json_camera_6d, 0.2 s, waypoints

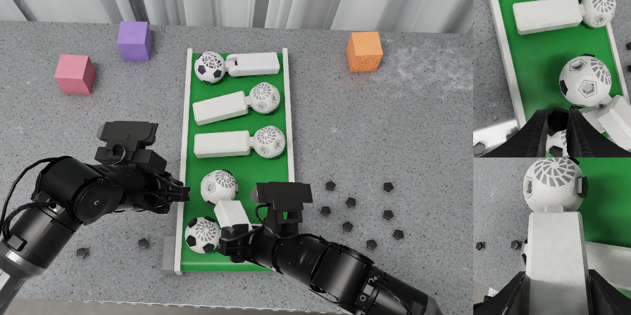R 6 120 714, -51 -6 86, 86 5 51, 44. L -103 47 709, 43 4 90, 90 5 -43, 18. Camera 850, -1 -42 -91
{"right": {"position": [0.006, 0.120, 0.714], "rotation": [0.072, -0.997, -0.022, 0.857, 0.051, 0.512], "gripper": 0.044}, "left": {"position": [-0.103, 0.047, 0.709], "rotation": [0.065, -0.998, 0.009, 0.903, 0.055, -0.427], "gripper": 0.018}}

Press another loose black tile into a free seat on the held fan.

{"right": {"position": [0.006, 0.110, 0.706], "rotation": [0.160, -0.987, -0.033, 0.853, 0.121, 0.508], "gripper": 0.000}, "left": {"position": [-0.080, 0.032, 0.687], "rotation": [-0.006, -1.000, -0.011, 0.863, 0.000, -0.504], "gripper": 0.013}}
